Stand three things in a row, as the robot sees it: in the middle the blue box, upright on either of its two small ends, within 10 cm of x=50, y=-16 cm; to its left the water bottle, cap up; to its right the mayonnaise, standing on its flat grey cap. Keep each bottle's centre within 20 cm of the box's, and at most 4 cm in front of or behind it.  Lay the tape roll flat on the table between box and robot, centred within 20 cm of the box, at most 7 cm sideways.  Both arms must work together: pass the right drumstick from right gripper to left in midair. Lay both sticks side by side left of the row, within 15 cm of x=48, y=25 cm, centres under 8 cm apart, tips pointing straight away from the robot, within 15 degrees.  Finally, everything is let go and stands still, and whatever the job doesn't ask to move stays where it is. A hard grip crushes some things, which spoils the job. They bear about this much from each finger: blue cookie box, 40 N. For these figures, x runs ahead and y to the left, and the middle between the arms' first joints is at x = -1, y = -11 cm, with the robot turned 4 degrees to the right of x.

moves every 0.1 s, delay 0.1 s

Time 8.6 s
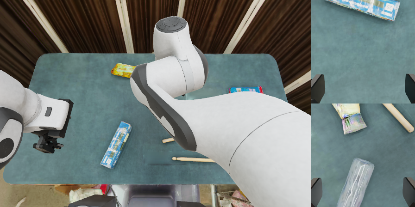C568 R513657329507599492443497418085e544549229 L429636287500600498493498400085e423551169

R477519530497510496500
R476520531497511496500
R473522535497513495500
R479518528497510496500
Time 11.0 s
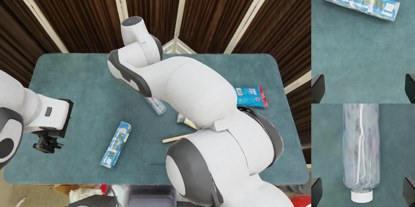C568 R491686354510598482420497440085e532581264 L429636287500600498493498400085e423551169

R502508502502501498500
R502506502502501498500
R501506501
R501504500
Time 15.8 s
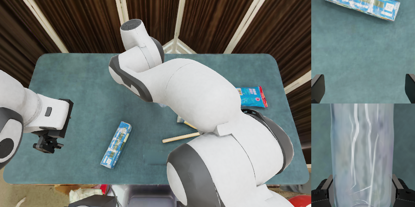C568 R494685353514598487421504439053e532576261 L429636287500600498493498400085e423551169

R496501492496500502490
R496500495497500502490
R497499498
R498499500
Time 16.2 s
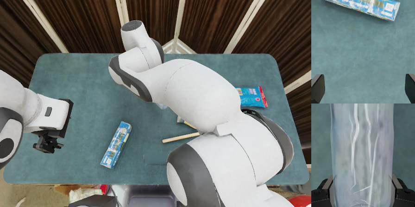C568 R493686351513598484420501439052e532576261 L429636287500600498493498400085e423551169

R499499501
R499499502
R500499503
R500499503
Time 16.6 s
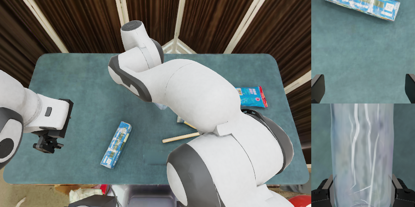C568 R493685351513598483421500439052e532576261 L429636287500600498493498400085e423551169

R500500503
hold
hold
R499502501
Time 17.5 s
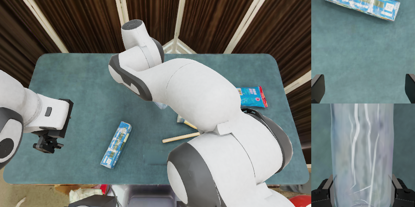C568 R493685351512598483420500440051e533577262 L429636287500600498493498400085e423551169

hold
R500492499499498502490
R499486498497496504490
R496482497495492510490
R493481496492489515490
R492482495492487518490
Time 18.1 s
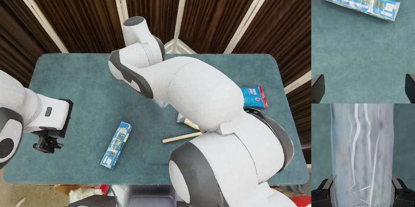C568 R491682351506598479425491434051e534577262 L429636287500600498493498400085e423551169

R492484494491486520490
R491486494492485521490
R490489494493485521490
R488491494494486522490
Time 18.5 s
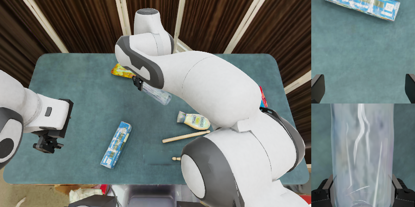C568 R489677349490595471440471426051e540577263 L429636287500600498493498400085e423551169

R487493495494486522490
R487494495494486523490
R487494495495486523490
R488494496496487524490
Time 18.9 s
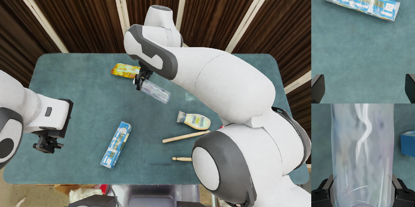C568 R486674348473589463460455421051e545579265 L429636287500600498493498400085e423551169

R488494496497487524490
R488494496498488524490
R487494495498488524490
R487494495499489525490
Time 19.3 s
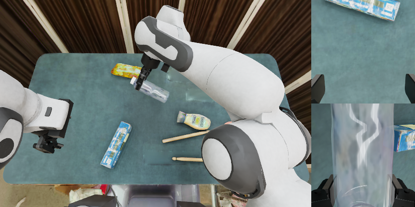C568 R483671347458580457483446418051e550582268 L429636287500600498493498400085e423551169

R486494495500490525490
R487494495500490526490
R487494494501491526490
R487495494501491526490
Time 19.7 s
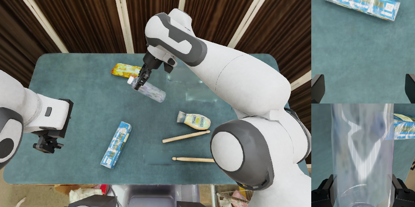C568 R479668345443567452506445417051e555586270 L429636287500600498493498400085e423551169

R487495494502492526490
R486495494502493526490
R486495494503493526490
R485496493503494526490
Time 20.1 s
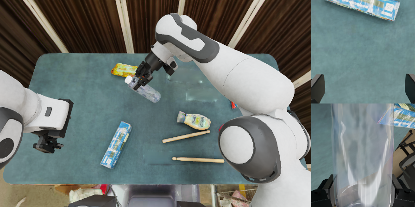C568 R476666344432552449526453416051e560591272 L429636287500600498493498400085e423551169

R485496493503495526490
R484496492504496526490
R484496492504497527490
R484497491504497527490
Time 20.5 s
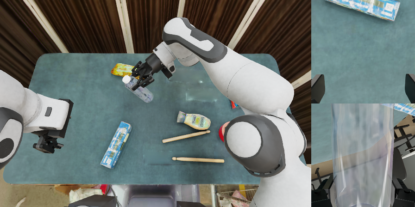C568 R473663344422535448541467415051e564596273 L429636287500600498493498400085e423551169

R483499490504498527490
R483503489505499526490
R483507488505500526490
R486516489505501525490
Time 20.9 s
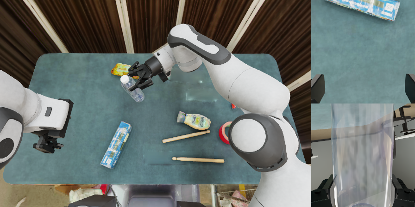C568 R469662343416517449549486414051e567604275 L429636287500600498493498400085e423551169

R488522489504501522490
R491521491502501516490
R493520492500500510490
R494516494499500505490
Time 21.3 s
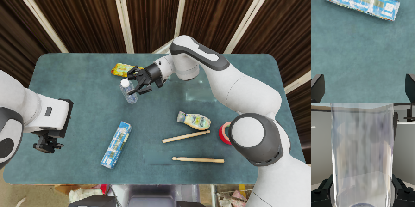C568 R468668341413504450550499413051e570611276 L429636287500600498493498400085e423551169

R494514495
R494511495
R493512495
R493513494
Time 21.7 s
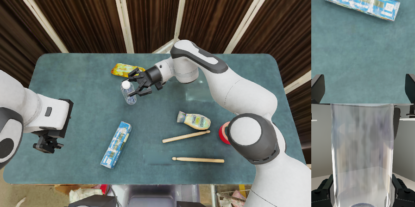C568 R468670342413502451549501413052e570615276 L429636287500600498493498400085e423551169

R493512493
R493511493
R492509493
R492508493
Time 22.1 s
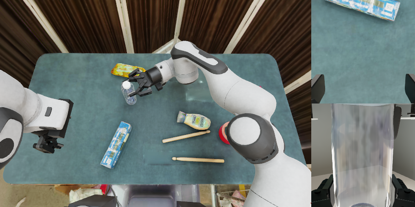C568 R468671342412501452548501412052e570616277 L429636287500600498493498400085e423551169

R492508492499498498490
R492511492499498498490
R493514493
R496513494
R499511497
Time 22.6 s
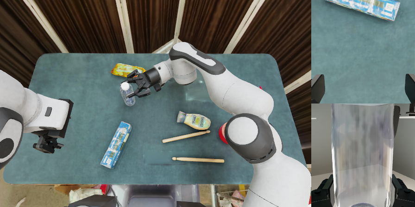C568 R467672341413500451549500413052e569617277 L429636287500600498493498400085e423551169

R500508498
R500507499
R500506499
R500506498
R500506498
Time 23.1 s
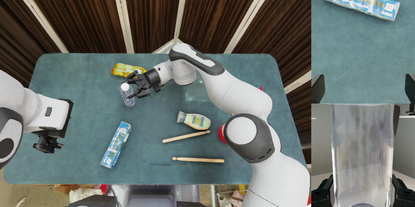C568 R467674340413500451549499413052e569617277 L429636287500600498493498400085e423551169

R500505498
R500503499
hold
hold
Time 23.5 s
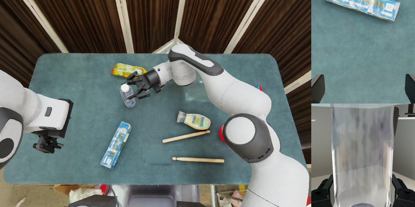C568 R466675340413501450550499413052e569617277 L429636287500600498493498400085e423551169

hold
hold
R500500500500500500534
R500500500500500500534
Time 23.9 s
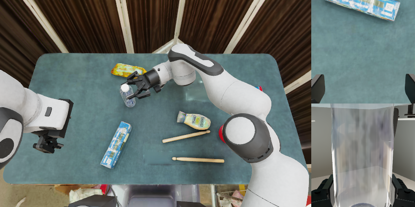C568 R466675340413501450550499413052e568617277 L429636287500600498493498400085e423551169

R500500500500500500534
R500500499500500500526
R500500499500500500517
R500500499500500500508
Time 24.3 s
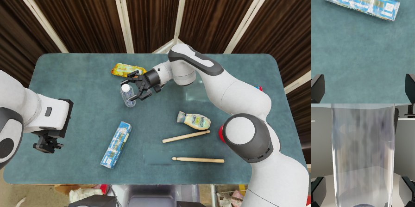C568 R467675340413501450550499413081e568617277 L429636287500600498493498400085e423551169

hold
hold
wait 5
R512500507 L512505501500499500473
R524499514 L524510502500498500473
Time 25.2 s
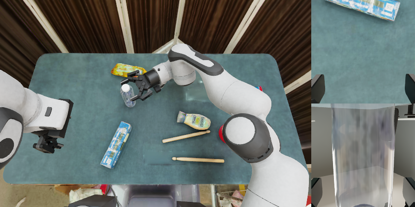C568 R467675340413501450550499413085e569618277 L430636287500600498493498400081e423551170

R537499520500500498500 L537515503500497500477
R545497524500500497500 L546520504500497500486
R548497526499500497500 L548523504500496500500
R536496520498499497500 L536519503500497500500
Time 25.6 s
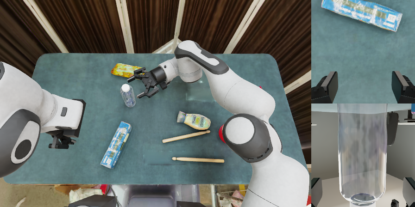C568 R477675346413506451549500413085e570618277 L440639287499600498495498400058e424550172

R536497513497500494479 L535519503500496499500
R538499507497500490479 L537518503500496499500
R545500503497500486482 L542520503501495499500
R537497500498500489492 L534517502500496499500
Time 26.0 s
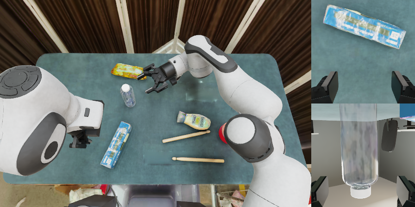C568 R488676349414513451548496413064e572617276 L450643288499600499498499400057e424548176

R539494496498500487500 L536518502500496499500
R540494490498500485500 L539519503500495499500
R543495485498500483500 L544520504500495499500
R545495482498502481500 L549521505500495500500
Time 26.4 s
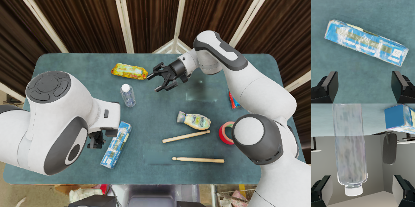C568 R500675350416524452547491412064e575610274 L460648288499600499501499400057e426546181

R546495481498503480500 L551521506500495499500
R543497481499504480500 L551520507500494499500
R541498479499504480500 L551520507499494499500
R540498478500505480500 L551521507499494499500
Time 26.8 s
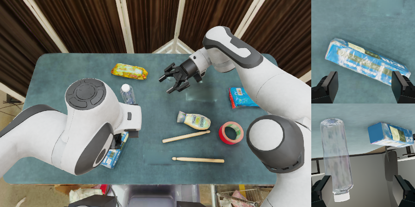C568 R513674347420539454543483411064e579598269 L473653289499600500505500400057e429544188

R538499478500505480500 L551521507499494499500
R538498477500505480500 L552522507499494498500
R538498477500506479500 L553522507499495498500
R536498477500506480500 L552522507499495499500
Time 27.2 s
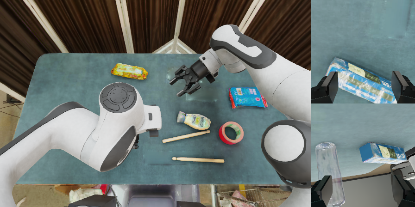C568 R525674343427553458536478409064e580586263 L487659290499600501509501400057e433543198

R536498477500507480500 L551523507499495499500
R536499477501507480500 L550524508499495500500
R536499477501508481500 L549525508499495500500
R536499476502508481500 L549527509499495500500
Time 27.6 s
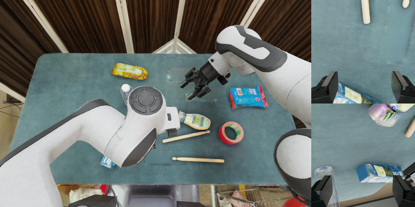C568 R537674338436567463526474407064e579575256 L500665291500600500514500401057e437543209

R536498476502508481500 L550528509499495500500
R535498476502508481500 L549528508499496500500
R535498476502509481500 L548532508499496499500
R535499476503509481500 L547535507500496499500
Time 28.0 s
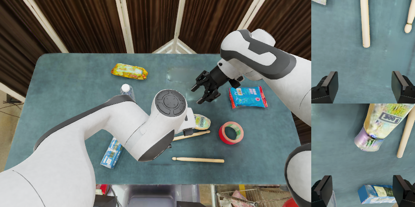C568 R548674333446578469516473405064e576565248 L512671292499600500517500401057e441546222

R534499477503509482500 L544536507500496499500
R535499476503510482500 L533543506499497500500
R536499476504510482500 L523548505
R536500477504510483500 L514551506
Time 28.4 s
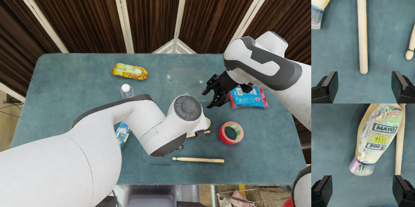C568 R559674328458587476504475403064e572558241 L522682292499600500519500402057e446550234

R538500476505510482500 L508539506
R541501475505511482500 L506525505
R537501476505510483500 L506511505
R538502475505510484500 L506503505
